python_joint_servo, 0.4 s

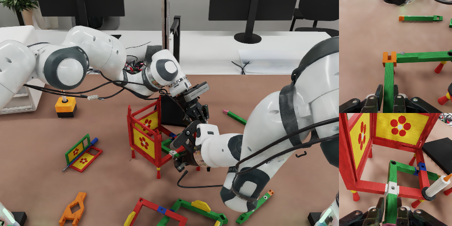R joints 128 42 -46 -151 24 210 20, 248 -46 78, 60 41 -68, 71 -66 24, 21. L joints -43 60 -10 -65 -42 121 114, 401 -150 76, -48 -53 -70, -71 70 -4, 17. Camera -502 0 817, 81 -1 -59, 0 -100 1
right.servo_j([2.228, 0.734, -0.802, -2.639, 0.420, 3.671, 0.349])
right.gripper.move(0.021)
left.servo_j([-0.743, 1.053, -0.180, -1.135, -0.736, 2.118, 1.987])
left.gripper.move(0.017)

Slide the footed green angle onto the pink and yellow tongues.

right.gripper.move(0.020)
left.servo_j([-0.745, 1.045, -0.179, -1.150, -0.735, 2.129, 1.987])
left.gripper.move(0.018)
